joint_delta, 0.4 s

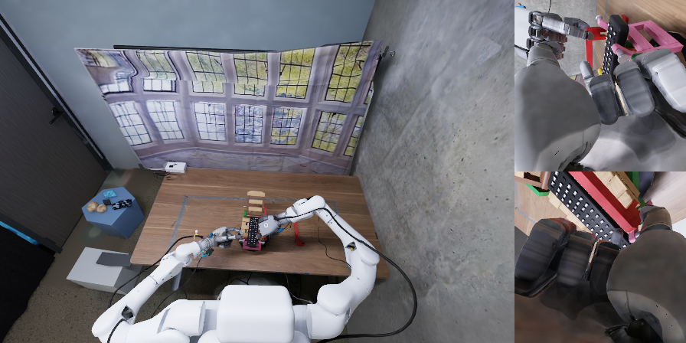R joints 2 -51 -59 -100 -39 70 21, 411 -43 189, 23 4 -97, 0 -100 -4, 34, tips -54 -147 233, -51 -188 232, -23 -147 130, -4 -151 127, 16 -156 123. L joints 81 66 2 -123 -63 10 -12, 390 85 227, -24 -97 0, 69 -17 -70, 35, tips -70 144 224, -69 187 224, -30 149 127, -9 149 125, 11 154 120. Camera -87 5 1293, 65 0 -76, 2 -100 1

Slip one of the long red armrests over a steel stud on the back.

R517495471501479488463466t507489496i505514496r500500500 L500500500500500500500503t500500500i500500500
